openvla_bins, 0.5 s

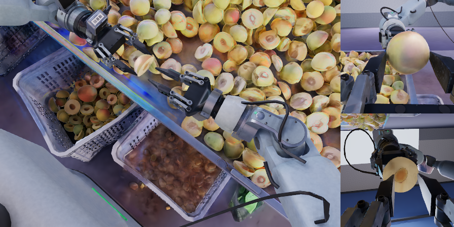R -31 -84 602, -87 -46 20, -50 83 -25, 31. L -63 -112 606, 78 57 -27, -63 74 -24, 53. Camera 1160, -1 -32 -95

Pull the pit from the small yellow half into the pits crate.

122 122 129 132 125 133 78 128 128 128 128 128 128 127
